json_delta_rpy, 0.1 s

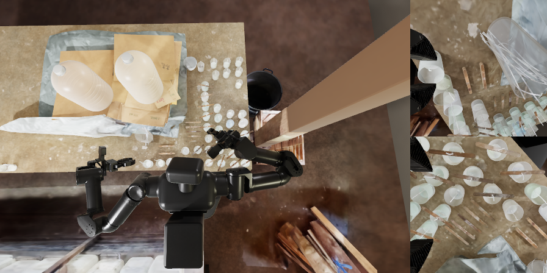R 264 -144 268, 18 30 -94, 68 66 34, 90. L 140 397 154, 22 -70 -68, -29 -71 64, 33. Camera 75 -84 1465, 17 0 -99, -2 -100 0

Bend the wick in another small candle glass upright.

{"right": {"grip": 0.85}, "left": {"position": {"x": -0.8, "y": -3.2, "z": -2.8}, "grip": 0.30}}
